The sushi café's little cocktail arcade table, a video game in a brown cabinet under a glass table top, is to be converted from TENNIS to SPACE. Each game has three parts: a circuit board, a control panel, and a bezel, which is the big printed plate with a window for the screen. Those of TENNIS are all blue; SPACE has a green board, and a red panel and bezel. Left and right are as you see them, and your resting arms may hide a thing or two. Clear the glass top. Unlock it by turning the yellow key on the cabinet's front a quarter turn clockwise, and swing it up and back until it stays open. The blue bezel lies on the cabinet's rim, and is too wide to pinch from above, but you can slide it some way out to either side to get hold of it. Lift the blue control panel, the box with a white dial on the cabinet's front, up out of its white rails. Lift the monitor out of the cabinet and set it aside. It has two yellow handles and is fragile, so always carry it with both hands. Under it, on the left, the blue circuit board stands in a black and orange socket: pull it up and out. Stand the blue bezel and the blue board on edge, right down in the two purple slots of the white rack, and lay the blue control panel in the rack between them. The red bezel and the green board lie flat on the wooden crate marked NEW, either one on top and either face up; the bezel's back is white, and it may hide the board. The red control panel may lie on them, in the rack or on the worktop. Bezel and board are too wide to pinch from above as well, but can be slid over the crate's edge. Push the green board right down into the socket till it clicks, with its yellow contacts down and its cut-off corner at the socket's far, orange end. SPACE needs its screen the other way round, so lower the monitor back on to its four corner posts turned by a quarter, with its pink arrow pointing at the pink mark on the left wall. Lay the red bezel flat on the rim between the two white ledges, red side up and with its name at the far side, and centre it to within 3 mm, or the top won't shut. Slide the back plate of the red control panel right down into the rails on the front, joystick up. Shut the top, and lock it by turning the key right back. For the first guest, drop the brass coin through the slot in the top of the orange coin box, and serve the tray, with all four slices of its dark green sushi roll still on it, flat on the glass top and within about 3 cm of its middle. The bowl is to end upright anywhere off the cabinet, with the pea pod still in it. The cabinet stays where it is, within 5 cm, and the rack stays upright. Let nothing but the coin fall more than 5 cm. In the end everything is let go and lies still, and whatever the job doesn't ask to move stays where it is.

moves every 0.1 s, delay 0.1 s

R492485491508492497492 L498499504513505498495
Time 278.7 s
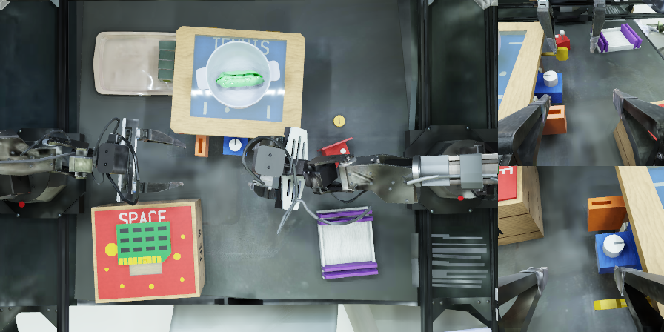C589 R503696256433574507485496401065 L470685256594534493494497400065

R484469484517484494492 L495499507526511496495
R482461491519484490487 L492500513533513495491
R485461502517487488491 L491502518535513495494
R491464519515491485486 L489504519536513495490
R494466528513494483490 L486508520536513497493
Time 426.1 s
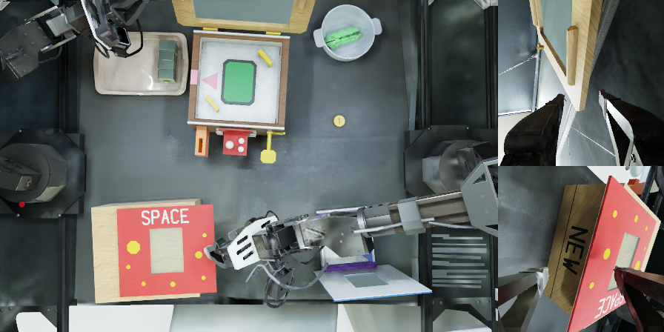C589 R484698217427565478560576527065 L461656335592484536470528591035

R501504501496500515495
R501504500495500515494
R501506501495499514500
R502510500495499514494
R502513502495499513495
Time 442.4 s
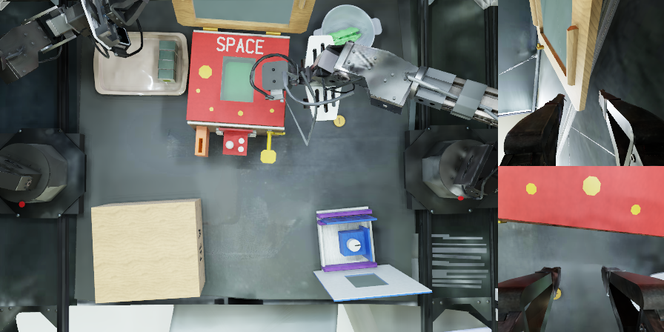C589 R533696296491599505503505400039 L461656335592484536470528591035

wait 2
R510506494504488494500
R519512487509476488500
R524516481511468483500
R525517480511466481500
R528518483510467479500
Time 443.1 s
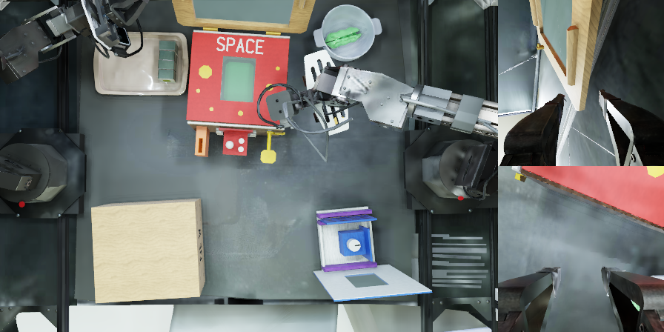C589 R540701290505599515539512409039 L461656335592484536470528591035

R530518486510468479500
R534526488510471476500
R536533489511475473500
R531541493511485477500
R523544495510493483500
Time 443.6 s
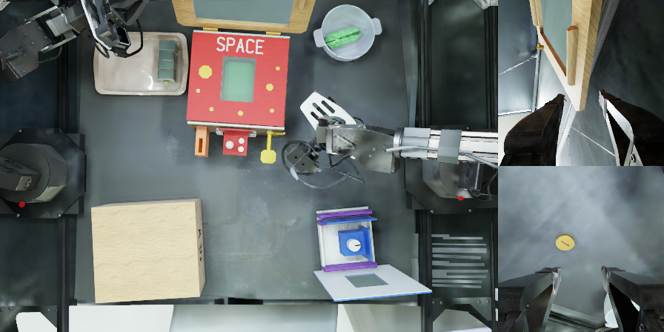C589 R553712285527589536575504434039 L461656335592484536470528591035

R513530499506497490500
R507515500503498495500
R505506501501500497500
R504504501
R504503501
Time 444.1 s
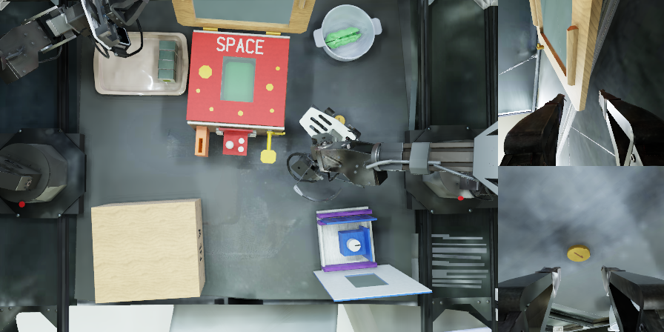C589 R556718284532585541576502436039 L461656335592484536470528591035

R504503501
R503503501
R502501501
hold
hold
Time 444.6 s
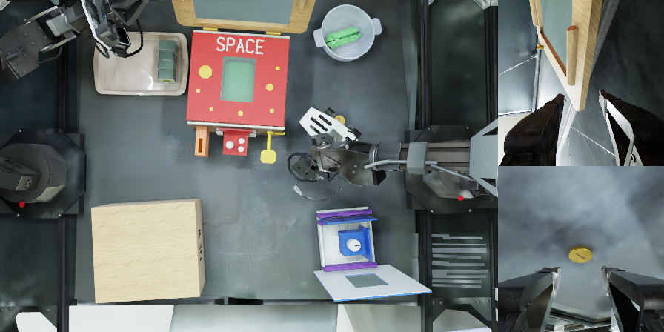C589 R556719284534585541576501435039 L461656335592484536470528591035

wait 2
R500503500
R500506500
R499507500
R500508500
R499508500
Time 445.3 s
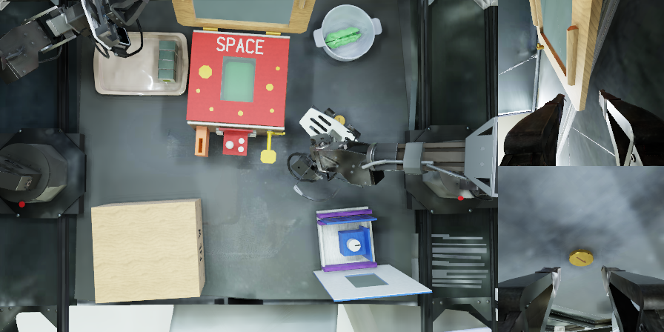C589 R556721284534584541576501435039 L461656335592484536470528591035

R500507500
R500508500
R499508500
R499507500
R500508500
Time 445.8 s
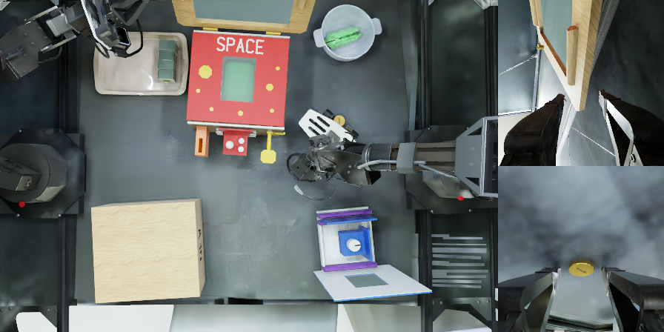C589 R556725284534584541576501435039 L461656335592484536470528591035

R500509499
R500500500
R500500500
R501501499
R500500499
R501499500
R500497500
R500497499
R499497499
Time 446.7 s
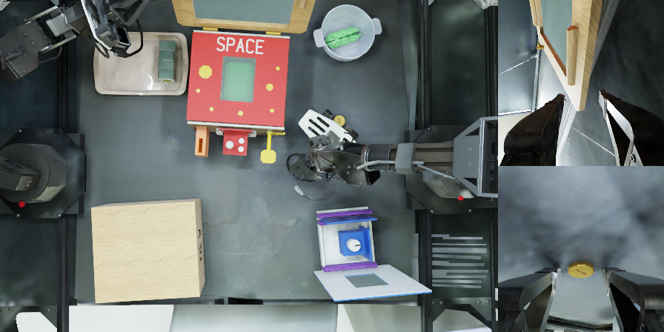C589 R557725284535584542576501435040 L461656335592484536470528591035

R499497500500500500477
R498497500500500501477
R498498500500500501487
R497498500500500501490
R498498500500500501490
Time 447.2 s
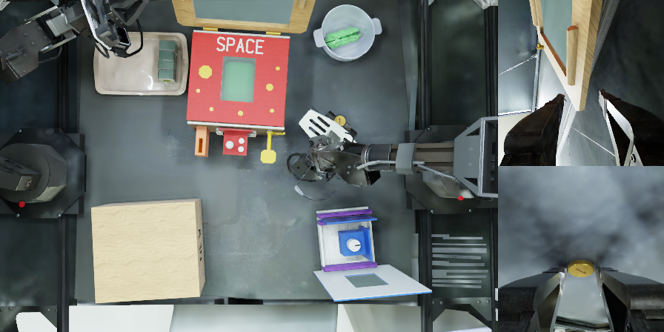C589 R557724284535584542576501435027 L461656335592484536470528591035

R498498500500500501490
hold
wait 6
R499488499
R499476499
R491467494498500505490
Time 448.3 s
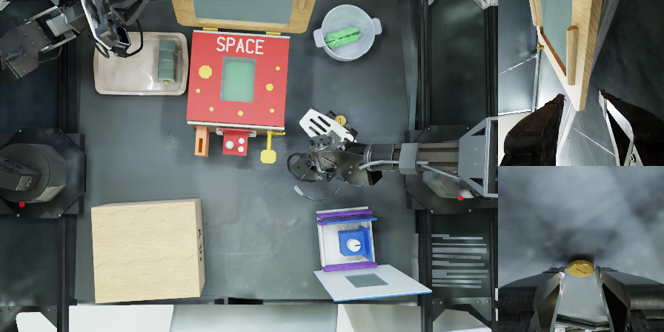C589 R557721284535584542576501435027 L461656335592484536470528591035

R484463488497500509490
R470459478494503518490
R459456470492506525490
R449454465489511530490
R444454464487514533490
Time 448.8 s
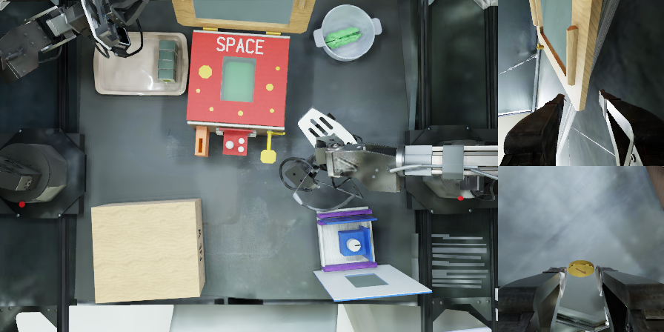C589 R546704277516593534571513430027 L461656335592484536470528591035

R439455466485516534490
R435456469484517534490
R429464476484517533490
R423471483484518533490
R418482490483518532490
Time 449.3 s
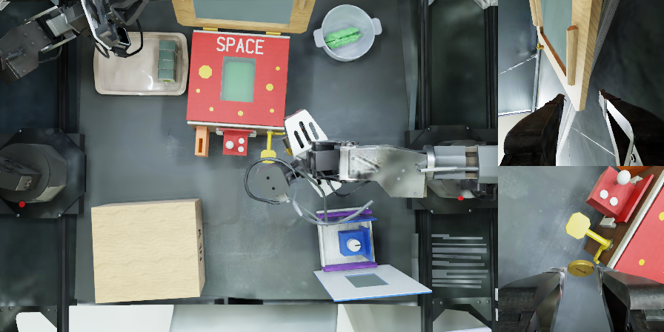C589 R520687264474595514540524412027 L461656335592484536470528591035

R416490497482519530490
R418502506482521527490
R420510510482521526490
R436514513485518520490
R451514515487515515490
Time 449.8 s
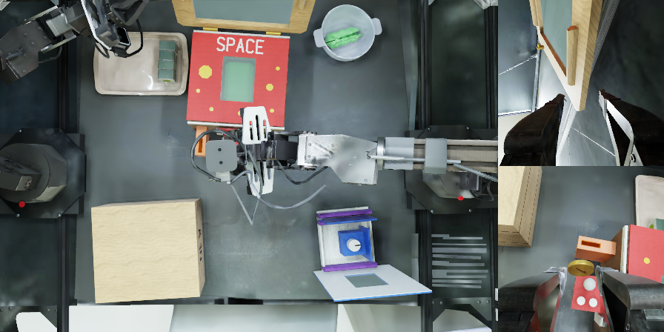C589 R484689264438578505502507400027 L461656335592484536470528591035

R470516513492510509490
R481518509495507506490
R489512505498504504490
R494505502499502503490
R497501501
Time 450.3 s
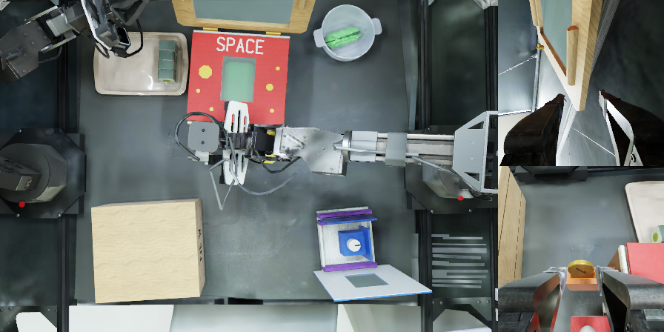C589 R476695267432573505492500400027 L461656335592484536470528591035

R498501501
R499503501
R499502501
R500502501
hold
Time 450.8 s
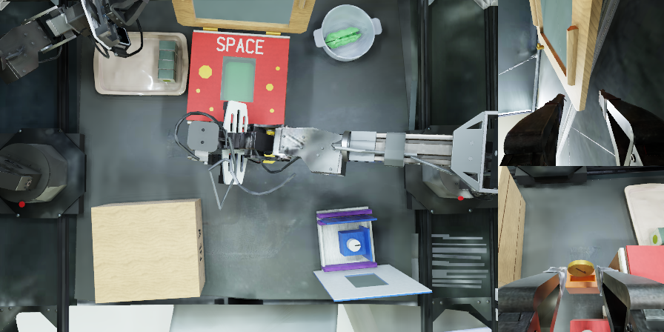C589 R476695267431572505492500400027 L461656335592484536470528591035

hold
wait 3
R500503501
R500506501
R500508501499500501490
R500505501
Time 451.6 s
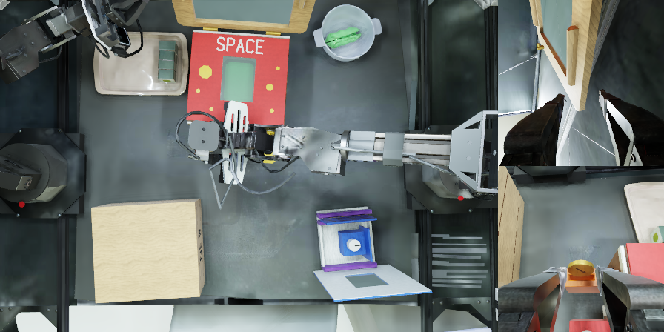C589 R476696268431572505492499400027 L461656335592484536470528591035

R500502500
hold
hold
hold
hold
hold
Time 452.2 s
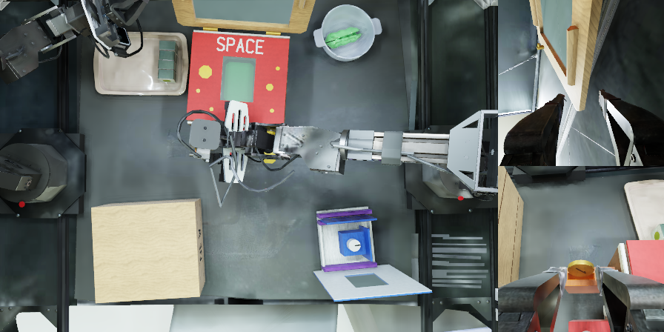C589 R476697268431572505491499400027 L461656335592484536470528591035

R500503499
R501506499501499499490
R500507499
R500507499500500499490
R501508499500500498490
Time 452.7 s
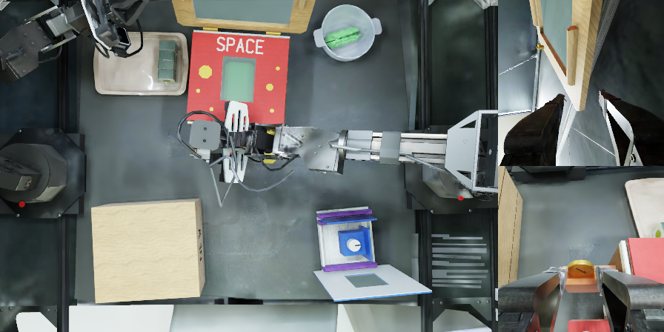C589 R476699268431572505492499400027 L461656335592484536470528591035

R500506499
R500507499
R501508499
R501508499
R500500500
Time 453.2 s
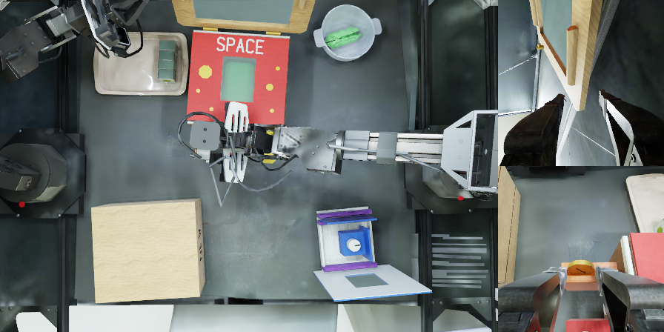C589 R476701268432573505492499400027 L461656335592484536470528591035

hold
hold
R499500500
R498500500
R498500500
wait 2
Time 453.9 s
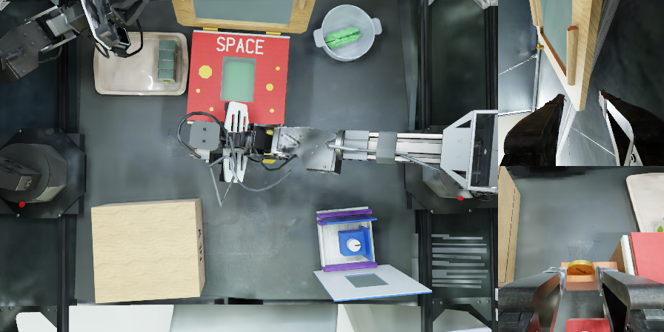C589 R476701268432573505492499400027 L461656335592484536470528591035

R498500500500500501514 L509498504
R498501500500500501514 L518497507
R498499500500500501510 L526496509
R500500503 L528495510
R500500504 L517497509
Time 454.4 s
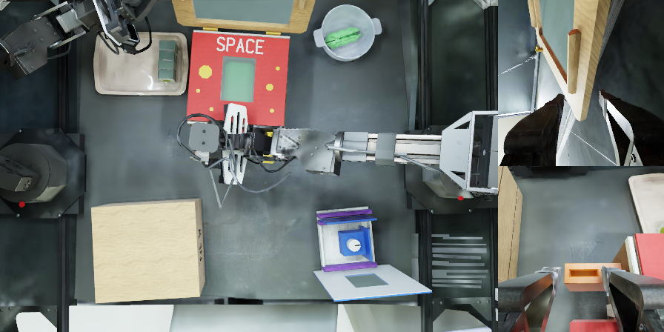C589 R476701267432573505492499400039 L468655337592484536470529591035

R500500503 L508497506
R504488502501500500500 L502499504
R506472501502499500500 L501499503
R510463492507494500500 L501499502501500500488
R509456480511489501500 L500499502501500500488
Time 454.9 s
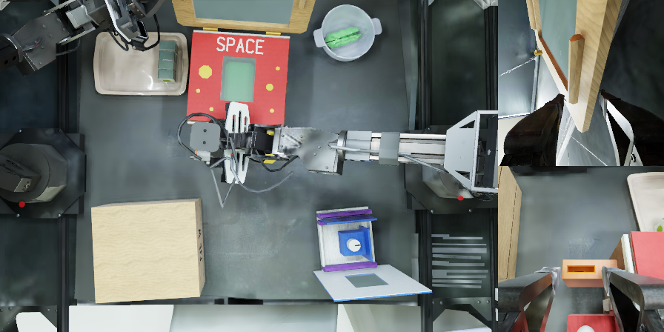C589 R478699268433574506493501400040 L470655338592484536470529591032

R510460464518482500500 L500497489511503499493
R513469451524477497500 L499494476521507497500
R517478449527477496500 L498496466525510497500
R521486453527479495500 L497498460526512497500
R527494464527484494500 L498504457526512499500
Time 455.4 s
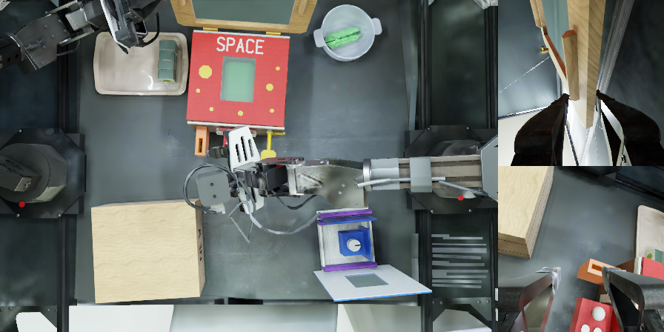C589 R484687253436575513524535409040 L469652331594473522478501597024

R531500472527487493500 L498506456527513500500
R534502480528491494500 L499510456527513501500
R536505485528494495500 L499513455527513502500
R537507492530495497500 L499518456526512503500
R538509497533494498500 L499521458526512504500
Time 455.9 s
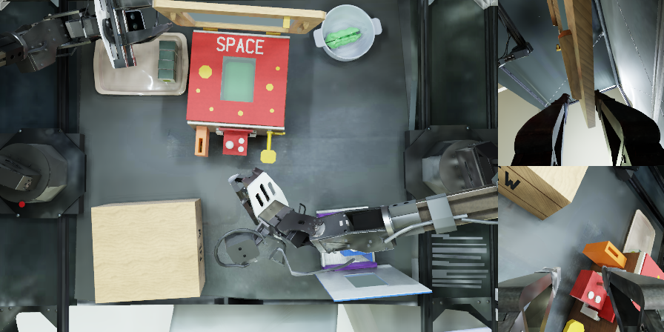C589 R498691246441572537539565435040 L469654315595470495492458590024

R538511508537493498500 L498524460526511505500
R539514516540493497500 L497527462526511506500
R537519526541492493500 L497529465526510507500
R535521531542492491500 L497531467527509508500
R523513522527494494500 L497534470527507508500
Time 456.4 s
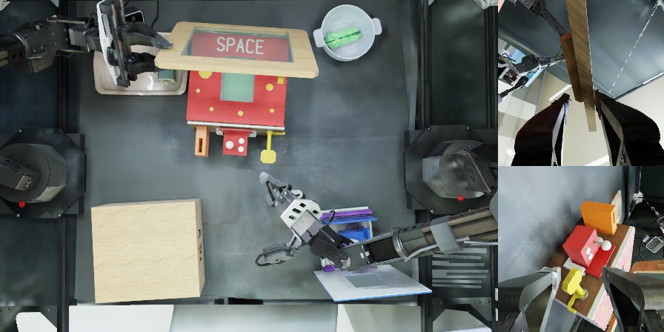C589 R513698255441547566550585484040 L468664301595486472508423564024

R511505508513497497500 L497534471527507508500
R504500499504498500500 L497534473527506509500
R503500498503498500500 L498535476528506509500
R504500498 L497536479528505509500
R504500498 L497537481528504509500
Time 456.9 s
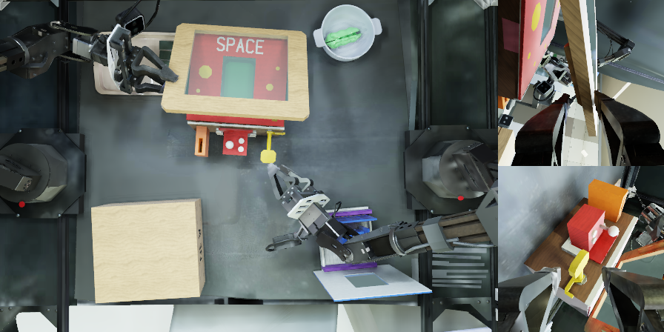C589 R515699258440541569552585495040 L468679292593511464521405525024

R503501498 L497538484528503510500
R502500498 L497539487528502510500
L497526491518502507512
L497514493508501504512
L497505495503501501507
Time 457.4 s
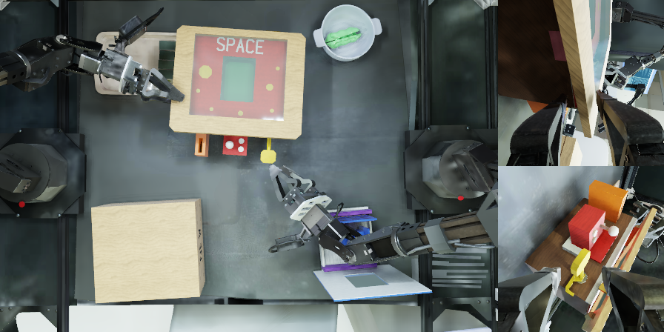C589 R516699257440540569552585496040 L468691289589533469532406493034

L497502495
L497502495
L497502495
L489498499
L480495503
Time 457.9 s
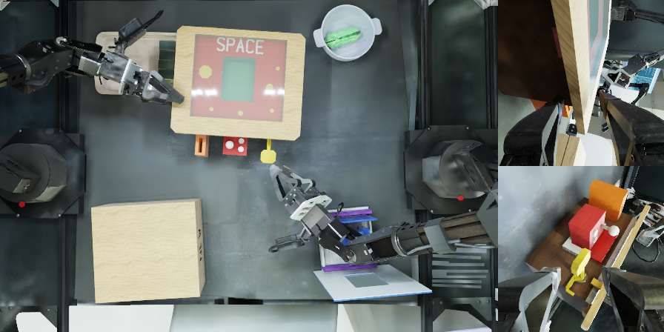C589 R516699257440540569552585496040 L467691288589533468532406491035

L474492508
L473491511
L482494507
L491498503
L497500501
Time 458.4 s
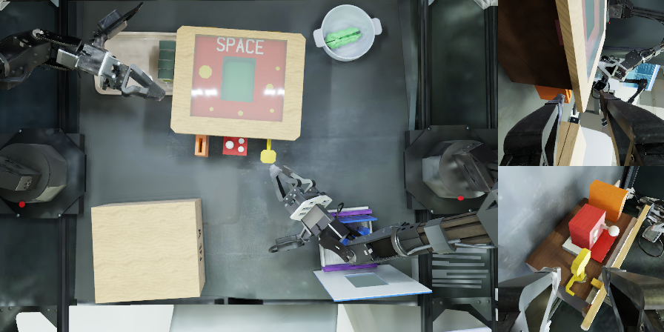C589 R516699257440540569552585496040 L459688291589533468532406490035

hold
hold
hold
hold
hold
hold
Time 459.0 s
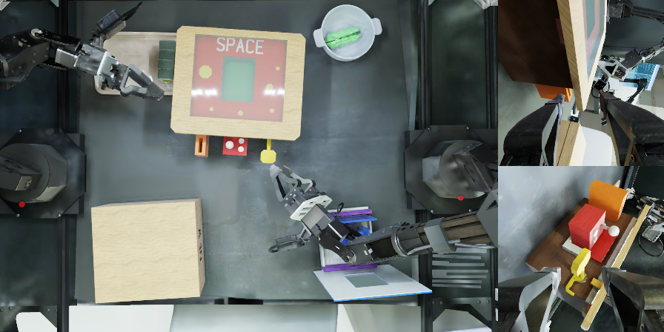C589 R516699257440540569552585496040 L458688291589533468532406491035

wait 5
R494504506 L500501510498487506500
R489508512 L500502521497474510500
R486510517 L499502528496467511500
R486508519 L498502526495466510500
R487506515 L497504523493467508500
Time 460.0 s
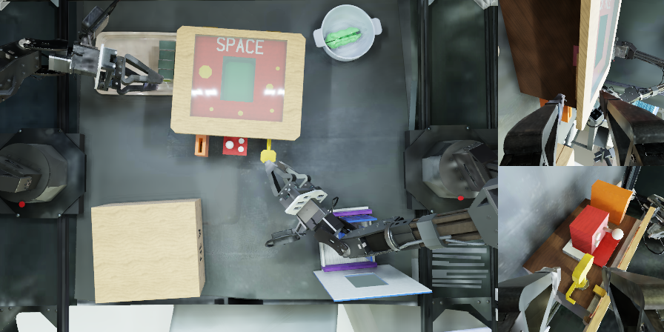C589 R513702261439540568553585497040 L457689300590544499543411512035

R488505511 L496506521491467507500
R491503507 L495510518489469506500
R495501504 L495512515489470506500
R496500503 L495516510488472507500
R497499502 L496518506487474507500
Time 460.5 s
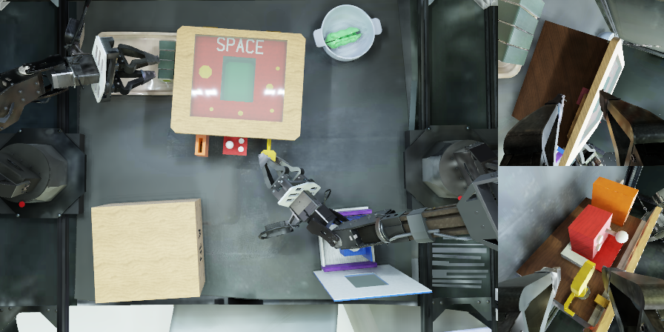C589 R511703263439540568553585497040 L455693308577555533537420547035

R497499502 L496519503487476508495
R497499502 L495521501487476509495
R498500502500501500467 L495520498489476510500
R499500503500501501467 L496519496490477510500
R499500502500501500480 L496518494491477511500
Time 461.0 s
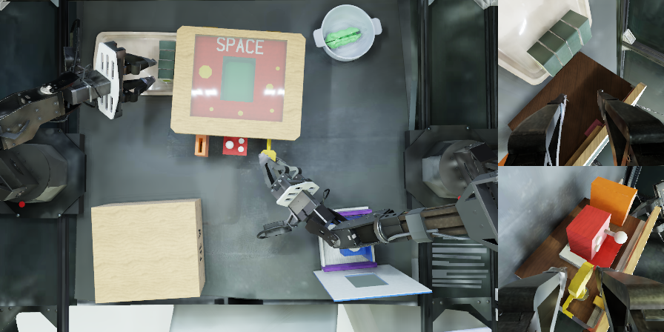C589 R510703263439540569552585496018 L451702308556570544524435572031

R500500500 L495517493492477512500
R501501501499500490500 L493517491493477514500
R501501500498500480500 L491518489494477515500
R501501500497500474500 L488521487496478519500
R502502500497501473500 L487522485497478521500
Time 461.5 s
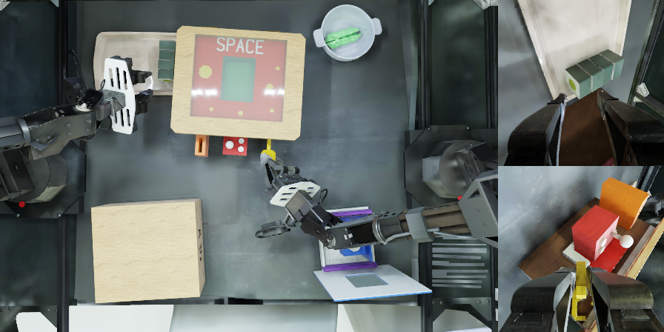C589 R510703264449552569568573496009 L445712304518585549504449586031

R502502500497501472500 L493513489499487514500
R502501500496501472500 L499504495500495507500
R502501500496501469500
R502501500496501467500 L503498502
R503501500497501464500 L503498502
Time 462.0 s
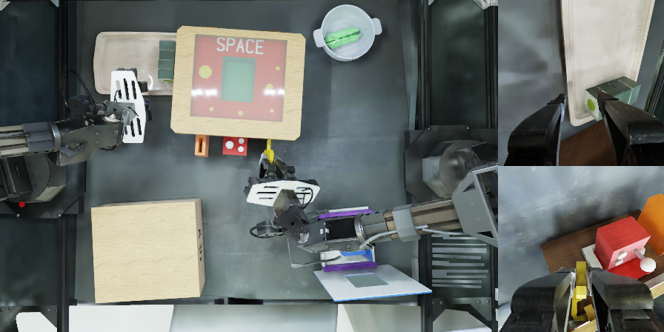C589 R511703263476571566593537494009 L443716300502587548499452587031

R503500499497501462500 L503499502
R502500500497501476500 L503498501
R501500500498501490500 L502499500
hold
hold
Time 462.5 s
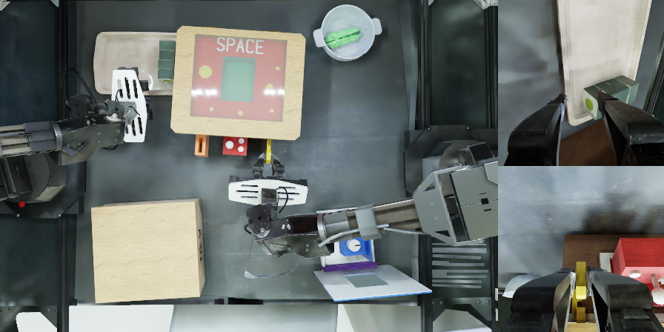C589 R512703263505576565600500493009 L443715301502587549500451587031

hold
hold
hold
R499500500499500500520
R499499500500500500520
R499499499500499500512
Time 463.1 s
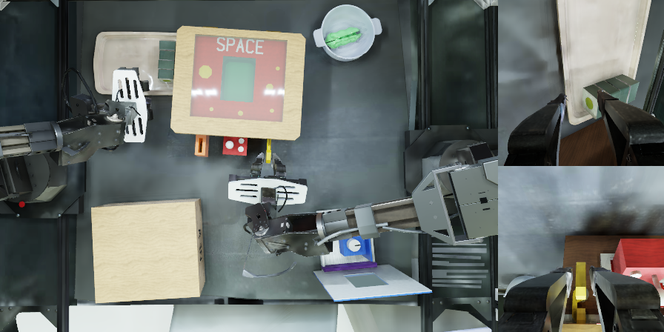C589 R511704264506577564600500492027 L443715301502587549500451587031

R500499498
R499499498
hold
R501486490
R502472481499500502500
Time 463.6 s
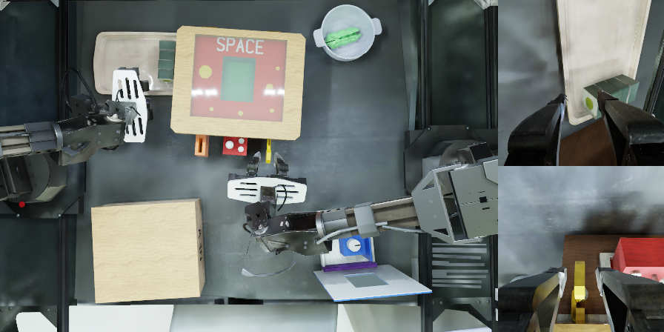C589 R511703264506577564600499492028 L443715301502587549500451587031

R510457475496500505500
R517448475494500508500
R535448482490501508500
R551453488487501507500
R561461492485501507500
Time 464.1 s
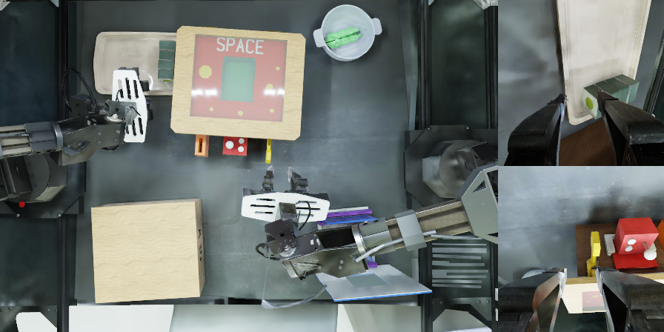C589 R521683255498583555599508491028 L443715301502587549500451587031

R564467494484501507500
R564475496485500507500
R563479496485500507500
R561484496485499508500
R559486496485498509500
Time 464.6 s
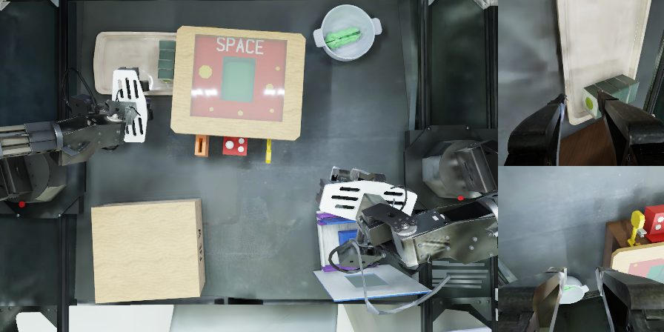C589 R549669254486593535597519487028 L443715301502587549500451587031

R537495496491499505500
R517502497496499501500
R505507497
R502507497
R501507498
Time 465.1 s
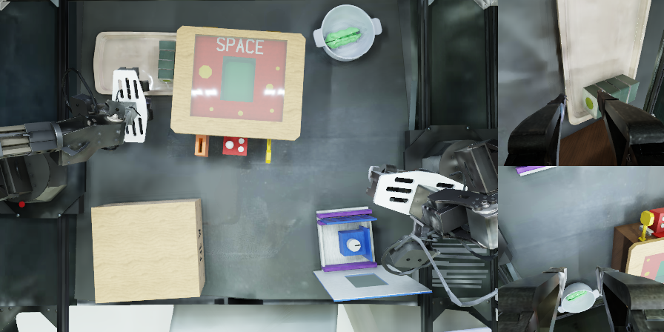C589 R558666254480594527596525487028 L443715301502587549500451587031

R501506498
R500505498
R500504498
R500502499
hold
